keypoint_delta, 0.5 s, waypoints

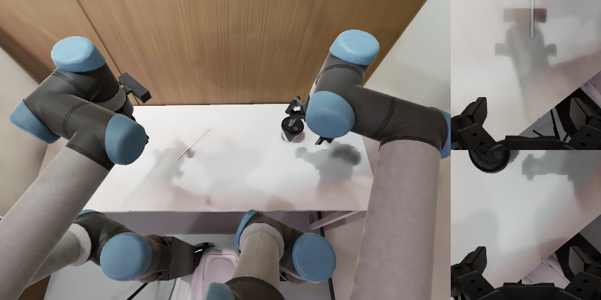R 219 571 341, -3 100 -1, 73 1 -69, 85. L -280 570 345, -1 100 2, 73 2 -68, 85. Camera 869, -2 89 45, 100 2 0

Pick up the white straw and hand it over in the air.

R502497500525496461447501545 L511509511
